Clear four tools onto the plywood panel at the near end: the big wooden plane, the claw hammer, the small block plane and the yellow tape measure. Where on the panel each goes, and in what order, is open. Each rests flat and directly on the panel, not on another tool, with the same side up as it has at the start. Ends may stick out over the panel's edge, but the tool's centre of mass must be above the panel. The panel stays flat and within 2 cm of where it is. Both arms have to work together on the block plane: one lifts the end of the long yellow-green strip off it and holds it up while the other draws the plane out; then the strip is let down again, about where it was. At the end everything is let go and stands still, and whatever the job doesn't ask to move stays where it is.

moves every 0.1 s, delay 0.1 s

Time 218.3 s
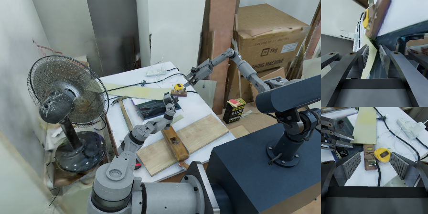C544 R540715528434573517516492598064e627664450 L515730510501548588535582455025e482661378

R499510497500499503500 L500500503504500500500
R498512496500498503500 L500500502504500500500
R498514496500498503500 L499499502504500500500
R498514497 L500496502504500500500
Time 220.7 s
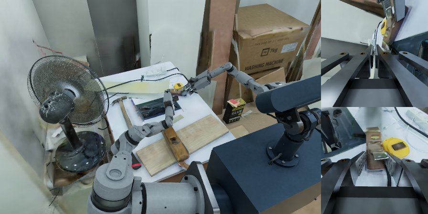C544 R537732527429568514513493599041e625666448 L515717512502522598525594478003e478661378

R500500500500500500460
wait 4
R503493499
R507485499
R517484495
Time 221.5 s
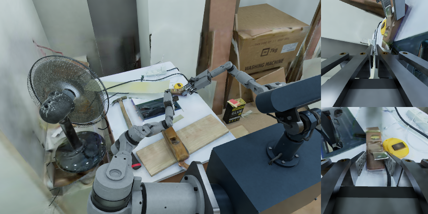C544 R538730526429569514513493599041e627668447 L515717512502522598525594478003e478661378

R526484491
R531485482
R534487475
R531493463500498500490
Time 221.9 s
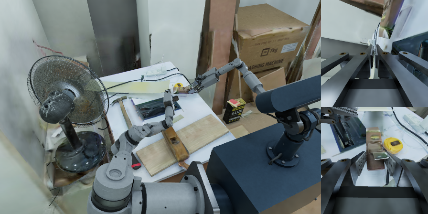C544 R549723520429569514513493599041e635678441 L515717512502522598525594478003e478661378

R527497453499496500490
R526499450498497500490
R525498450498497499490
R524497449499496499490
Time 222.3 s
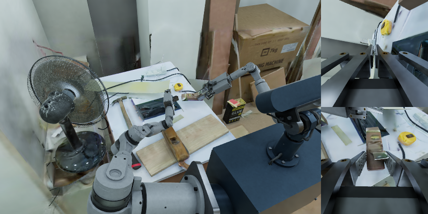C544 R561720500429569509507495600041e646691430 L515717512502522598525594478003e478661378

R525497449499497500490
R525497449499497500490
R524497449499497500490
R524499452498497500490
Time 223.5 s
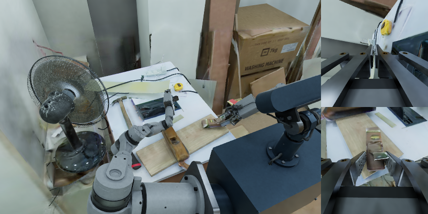C544 R584723453429570501499498600041e667706398 L515717512502522598525594478003e478661378

hold
R500505500 L502504497
R500510501499500501490 L505508495500499499500
R500512500 L506513495497499497500
R501512500 L506517495494499496500
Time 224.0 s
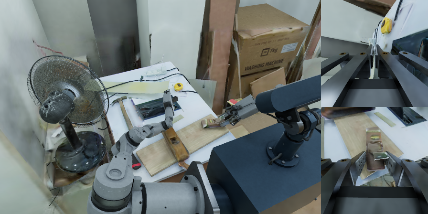C544 R584725454428570501499498600041e667706397 L514719511501522598526594479003e479662378

R500507499 L505516496494499496500
R500502499 L505516495494499496500
R500500500500500500517 L504516496493499497500
R500500500500500500517 L504515497493499497500
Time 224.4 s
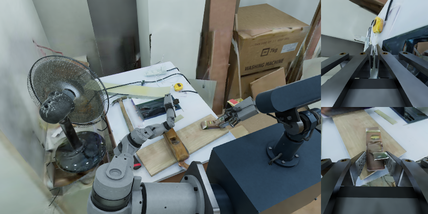C544 R584728454428569500499498600041e667706395 L516726509501531595531590470004e481663377

R500500500500500500516 L502511499495499498523
R500500500500500500509 L502510500496499499523
L501505500496500500518
L500501500495501500505e495487508
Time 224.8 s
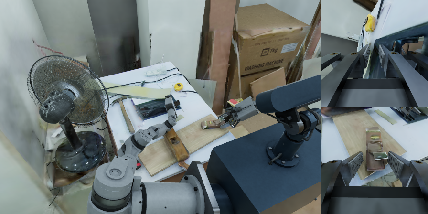C544 R584728454428569500499498600055e667706395 L517731509501539592534587463023e483664376

L498498499496500500500e492484510
L498495499
L500497499
hold
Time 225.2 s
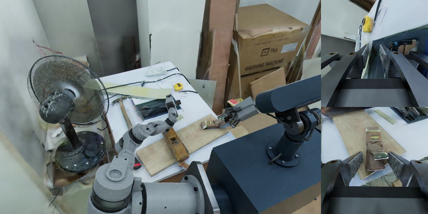C544 R584728454428569500499498600055e667706395 L518731508501543590534584459025e482660379

hold
hold
hold
R500493500 L500496492
R500485500 L499491484
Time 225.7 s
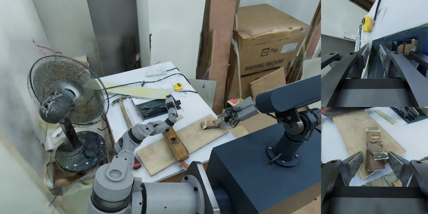C544 R584727453428569500499499600055e667706396 L518731507501543590534585459025e479659379

R498476505500501500525 L495485474499498497500
R496469509500502501525 L489479467499495494500
R486477527502507503518 L479481472499489488500
R479489542502512503505 L471486478499484482500
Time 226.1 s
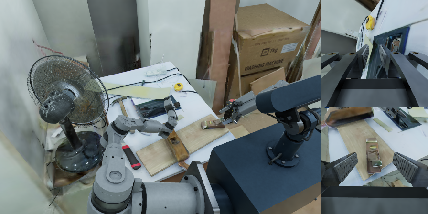C544 R582718457427568503502498600077e664705401 L515724495499544590542582461025e465652382

R476495545501513504500 L469488480499482481500
R474498547501513505500 L468490480499482482500
R474499547501514505500 L468489481500483482500e474510488
R475499546501514505500 L468490480500483481500e474512486
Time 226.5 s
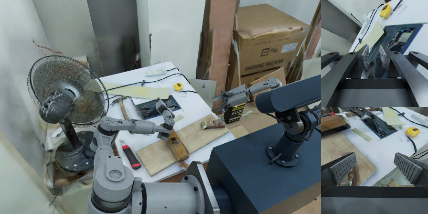C544 R572715478425563520523497597079e654704405 L501719486487547587572565476025e454652379

R475498546502513505500e481496508 L466493479499482481524
R475499547502513504500e484494510 L465493479499482482524
R475499546501513504500 L463495477499483482518
R475498547501514505500 L461497476499483481505
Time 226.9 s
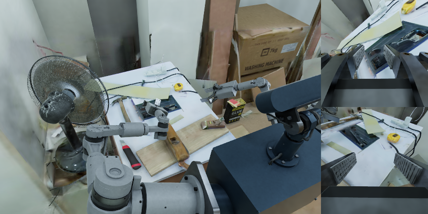C544 R562715499427558538544496590079e644702408 L486715477478553582591542498046e443656373

R474498546501513505500 L458500473500482481500e471516474
R474498546501513505500e483489515 L455503472500482482500e471519470
R472503543501511504500e489488519 L454508472499483482500
R472507540502508502500 L452508474499483482500
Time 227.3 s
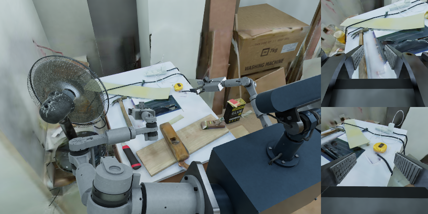C544 R551715520433551553562499579079e633698412 L468716466473560575596515523048e431661363

R474509531501505502500 L462512498499488488500
R475511521 L472518521500494495500
R483510514e502489520 L483514521e505505501
R488507509e507492518 L490510515
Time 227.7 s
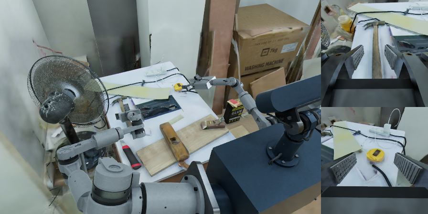C544 R541720532435550558567500575079e627693419 L452721467471565570593501538048e424662357

R495505505 L497504508
hold
hold
hold
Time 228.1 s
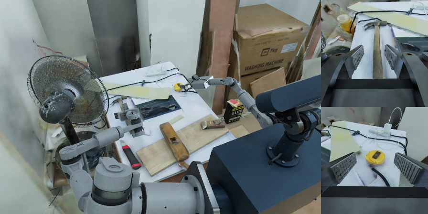C544 R539721534435550558567500574079e628690423 L450723470470565570592501539048e426663358

hold
R497505502498500498500 L500505506
R494511505497500496500 L500509512500501499500
R491515508497500496500 L499513517
R488519510496500496500 L496516520
R488519510497500498500 L494516518
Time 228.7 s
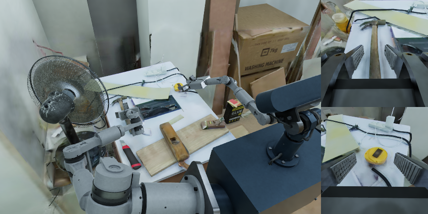C544 R536727537438556555567500575079e625686427 L450727476472565571593499537048e429664360

R488515510e495484517 L494515516
R490510509e497486514 L495512513
R494510507 L495510510
R496505503499500500460 L498505506500501500460
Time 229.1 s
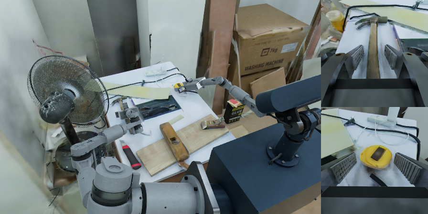C544 R531733541439557555567500575079e622680433 L448733482472565571593499537048e433665362

R499501500500500500460 L500501501500501500460
R500500501500500500460 L499500500500500500463
R500501500500500500460 L500500500500500500474
R500500500500500500460 L500499500500500500474
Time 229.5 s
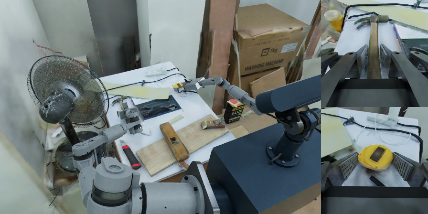C544 R531734541439557554567500575069e621679435 L448734483472565571593500537027e434665363

R500500500500500500460 L500500500500500500474
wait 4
R501492499 L502493496
R502483498 L503487492
R503473495 L509484483
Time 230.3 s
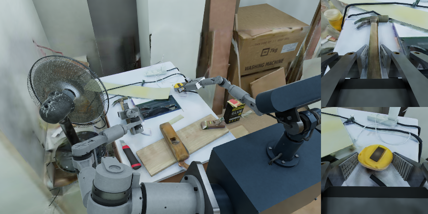C544 R531732541439558554566500575069e622680434 L450733481473566570593499536027e433665362

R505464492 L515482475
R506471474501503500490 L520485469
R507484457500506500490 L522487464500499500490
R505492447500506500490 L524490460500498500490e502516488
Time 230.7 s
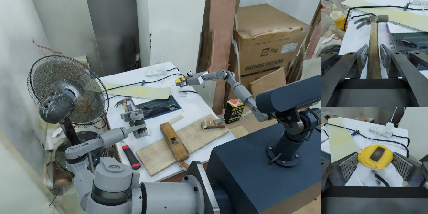C544 R533718533441557557569500572069e623686427 L457727469472566570593500537027e429666359

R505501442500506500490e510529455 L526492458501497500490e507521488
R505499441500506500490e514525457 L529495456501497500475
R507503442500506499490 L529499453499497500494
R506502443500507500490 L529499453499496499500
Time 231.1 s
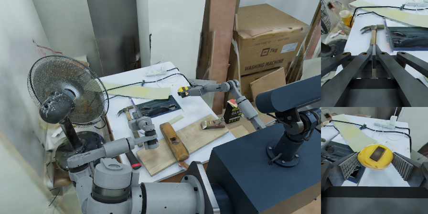C544 R536718509447558562576499565069e625697408 L466722451468564569591501542000e431672354

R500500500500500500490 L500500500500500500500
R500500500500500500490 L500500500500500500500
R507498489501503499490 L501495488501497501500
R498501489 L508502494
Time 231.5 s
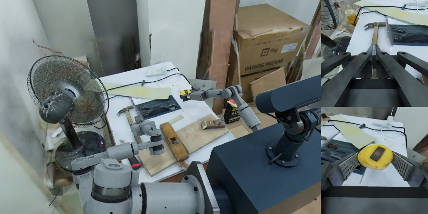C544 R538718501450558565579498562069e624699398 L470721444466564569590501544000e434675354

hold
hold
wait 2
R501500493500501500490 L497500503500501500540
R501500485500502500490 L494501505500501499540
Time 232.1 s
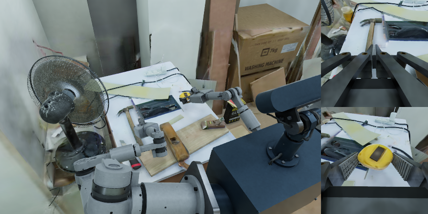C544 R538719499451558565579498562069e624700395 L472722443467565569590500543003e435676353

R501500474500503500490e510506486 L489502506500502500540
R504502465500504500490e518508485 L487502508500503500523
R506502457501504500490 L487502508500503500509
R506502449500505500490 L487502508500503500500
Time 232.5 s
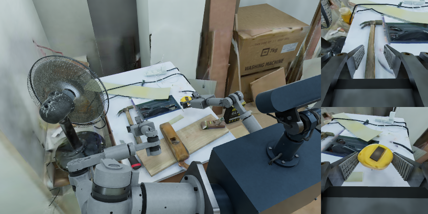C544 R539718487454558568582499557069e627702389 L468722447470564570592499540046e430674352

R506503446499506500490e521506485 L490502506
R503501445500505501490e520505489 L492501504499501500500
R504502448501504500490 L497501502
R504506449500503499490
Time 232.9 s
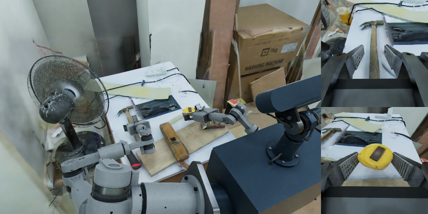C544 R541719464460557571587500549069e635705381 L465723449473565571593499537047e427672350

R503510457e514502496
R502512465500500500490e516503502
R502510476
R501507485
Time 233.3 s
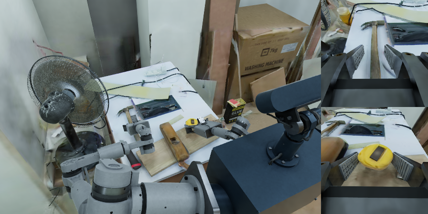C544 R543723447462558572588500547069e640706377 L464723449472565570593499537047e426672350

R501505492e505501510
R500502498e503500514
R499498501
hold
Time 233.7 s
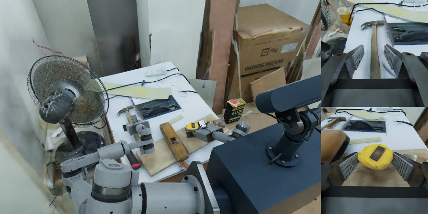C544 R544725444462558572588499547069e642706379 L464723449472565570593499537047e426672350

hold
R500503500 L498504506
R500505500 L496508511501500501500
R501506500e505499523 L494513515
R501507500e506499531 L493516518
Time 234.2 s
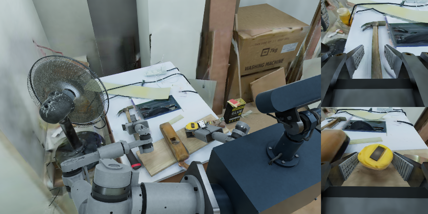C544 R544726444462558572588500547069e642706380 L462726452472565571593500537047e427672351

R500505502 L492515517
R500506501 L493514516
R500506499501500501490e503497522 L494512512
R500505499e503496529 L495510510
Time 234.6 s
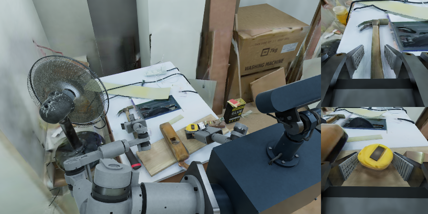C544 R544729444462558572588500547069e644706387 L459732459471564571593500537047e428672352

R499501502501499499514 L498505505500499500460
R500500501500500500512 L500501501500499500460
R500500500500500500511 L500500500500500500465
R501501500500500500508 L500500500500500500474
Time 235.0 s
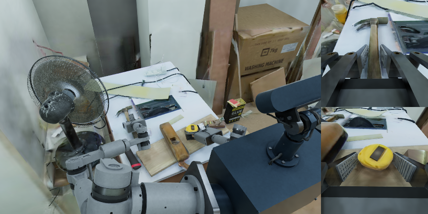C544 R543730444461557572588500547075e644705394 L458734461471564571592500538027e429672353

L500500500500500500474
L500500500500500500474
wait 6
R500498500 L502492497
R500496500 L503484495
R500494500e495495520 L508480488
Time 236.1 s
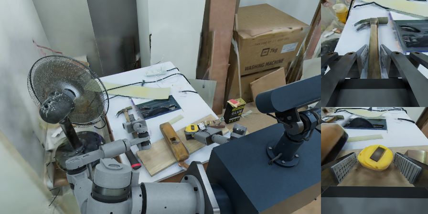C544 R543729444461557572588500547078e644704395 L459733460471565570592500538027e429672353

R500493500e494493526 L513476482
R498489501 L519480472
R499490500 L525484465
R500489499e493493518 L528489460500498499490
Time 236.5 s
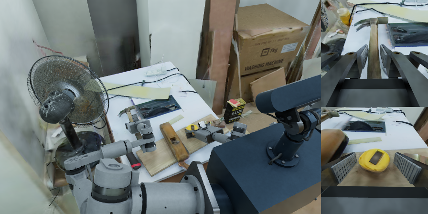C544 R544726444462557573589500547078e642703401 L465724450470565570592501538027e430673352

R501488499e491491523 L528490458500496499490e523524492
R500485498 L532493455500496499490e531529491
R501487495 L533496452500495499490
R502489494e492493514 L533496452500494499490
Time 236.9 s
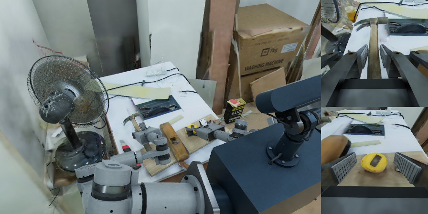C544 R545721443462557573589500546078e640700407 L476720431465565568589501545027e439682349

R503490494e492491518 L533495452500494499490
R501491495 L531499453500495500490e544525486
R501493495 L533502455500496499490e544524482
R502495496e493493513 L528511461
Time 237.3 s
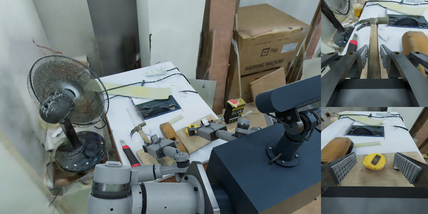C544 R546717441462557573588500547078e637698411 L489718410459564565585501553027e456691346

R502495496e492490517 L522516470
R501494498 L514515478
R500497498 L509511485
L504505493
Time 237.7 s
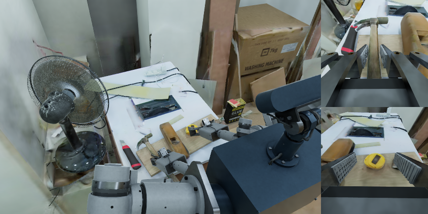C544 R546715439461557573588500547078e635696415 L497723398459565564585501553027e464697339

Re496495508 L502501499
Re497495508
hold
hold
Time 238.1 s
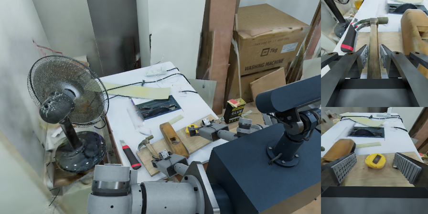C544 R546715439461557572588501547078e634695416 L498724397459565564585501553027e465697338

hold
hold
L499505500
L499510500
L499512499
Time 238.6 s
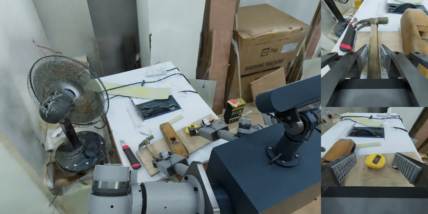C544 R546715439461557573588501547078e634695416 L499725397460565565585500553027e465697338

L498512499
L499507500500500501517
L499501500500500501517
L500500500500500500516
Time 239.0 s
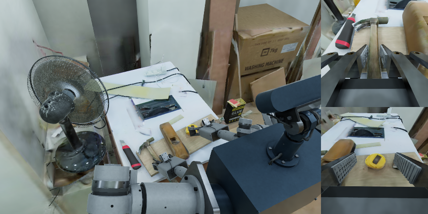C544 R546715439461557573588501547078e634695416 L499729397459565565585500553031e464698336

L500501500500500500508
hold
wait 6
L500492500
L500484500
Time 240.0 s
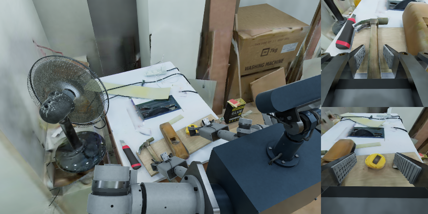C544 R546715439461557573588501547078e634695416 L498728397459564565585500553042e464698337

L501476501
L501471501
L502477501
L502483501
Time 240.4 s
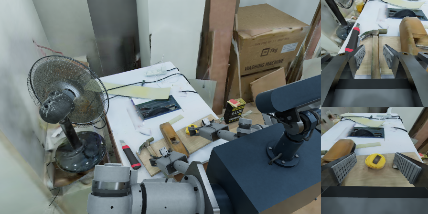C544 R546715439461557573588501547078e634695416 L497718397458564565584500554042e466696340

L500491500
L500498500
hold
hold
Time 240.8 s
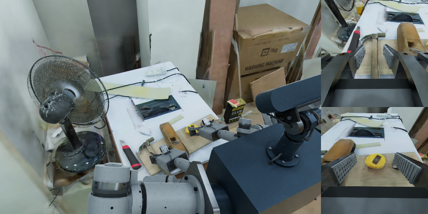C544 R546715439461557573588501547078e634695416 L497715398459564565584500554042e468696342

hold
hold
hold
hold
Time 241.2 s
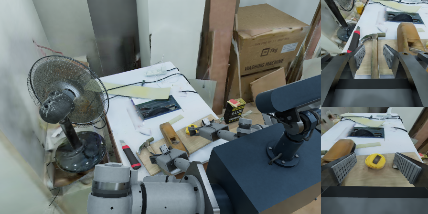C544 R546715439461557573588501547078e634695416 L497715398459564565584500554042e468696342

hold
hold
hold
hold
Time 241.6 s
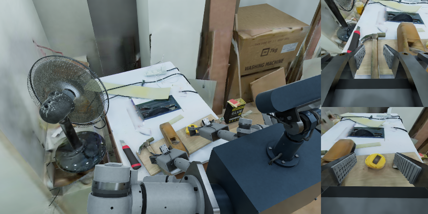C544 R546715439461557573588501547078e634695416 L497715398459564565584500554042e468696342

hold
hold
hold
hold
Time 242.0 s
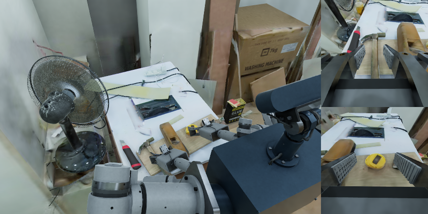C544 R546715439461557573588501547078e634695416 L497715398459564565584500554042e468696342

done
